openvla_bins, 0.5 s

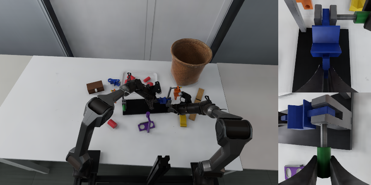R 193 104 977, -61 15 78, 79 27 56, 17. L 104 51 1007, 58 41 71, 9 83 -55, 8. Camera 937, 2 -56 -83

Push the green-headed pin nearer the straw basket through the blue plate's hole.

129 122 131 133 127 127 38 128 128 129 128 127 128 0
